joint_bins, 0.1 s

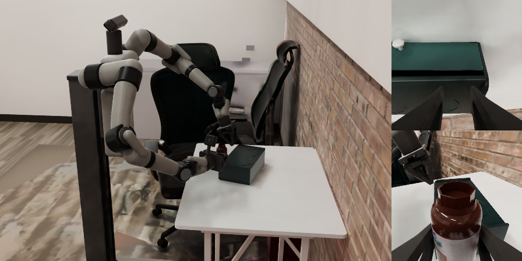R joints -10 49 -50 -98 30 -28 -22, 416 -15 141, 45 89 -7, 89 -46 0, 43. L joints -47 56 -66 -94 -99 -37 -16, 452 240 101, 37 -10 -92, 27 96 1, 29. Camera 515 -1744 881, -11 93 -34, 99 12 0

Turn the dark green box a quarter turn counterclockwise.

128 128 128 128 128 128 128 0 126 124 131 135 127 122 131 85
